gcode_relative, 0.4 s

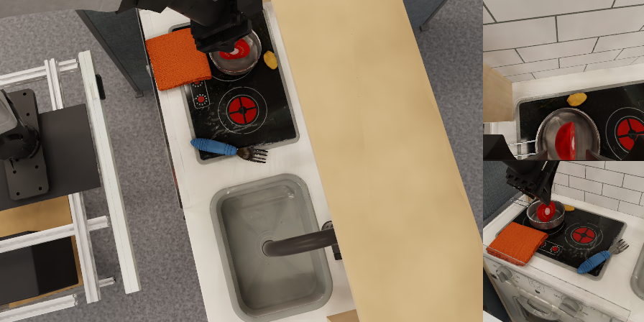R 404 87 75, 60 -11 -79, -16 -99 1, 46. Camera 350 -251 793, 4 16 -99, 97 -23 0

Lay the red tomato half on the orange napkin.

G91 G1 X5.8 Y-1.1 Z-18.8 A0.0 B-0.1 C0.1 S46.7
